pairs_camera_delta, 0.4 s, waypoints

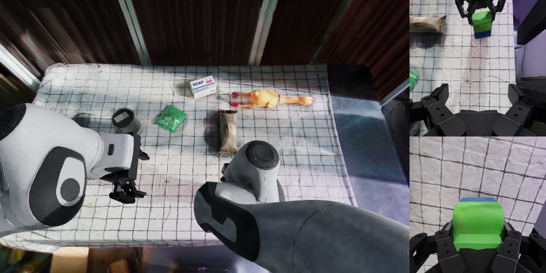R 69 177 773, -14 43 89, 16 90 -41, 60. L -154 99 614, 36 36 86, 0 92 -39, 85. Camera 858, -2 -42 -91

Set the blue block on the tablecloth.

R: position x=-27 y=-25 z=-50 rotation rx=-1.7 ry=-17.6 rz=+12.1 grip=-40 | L: position x=+47 y=+12 z=+45 rotation rx=-1.0 ry=+11.4 rz=-5.4
